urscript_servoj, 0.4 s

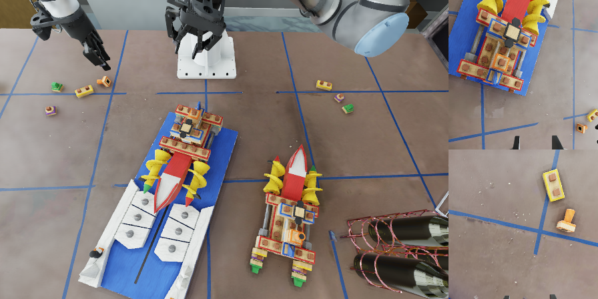R joints 18 -108 138 -69 101 158, 209 -341 174, 2 14 -99, -98 -21 -5, 49. L joints -26 -141 -115 -80 -113 -77, 321 -51 312, 0 -37 -93, -2 -93 37, 43. Camera 795 8 705, -42 7 -91, 6 100 5
servoj([0.3066, -1.8886, 2.4132, -1.2097, 1.7679, 2.7491]) # right
rq_move(113) # right
servoj([-0.4618, -2.4552, -1.9988, -1.3918, -1.9734, -1.3428]) # left
rq_move(130) # left

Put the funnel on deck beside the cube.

servoj([0.0456, -2.1751, 2.2081, -0.6511, 1.5626, 3.2654]) # right
rq_move(112) # right
servoj([-0.4300, -2.4722, -1.9998, -1.4031, -1.9458, -1.3830]) # left
rq_move(128) # left
